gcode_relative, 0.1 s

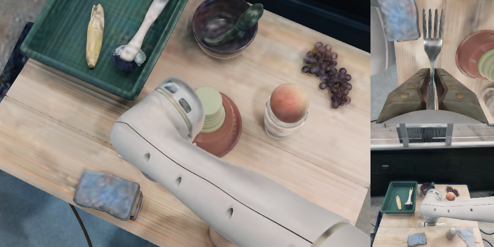R 403 1 156, 0 0 -100, 100 2 0, 6. Camera 208 -121 1101, 29 13 -95, 41 -91 0

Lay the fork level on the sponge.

G91 G1 X-4.1 Y5.9 Z-1.6 A0.1 B0.0 C0.4 S0.0
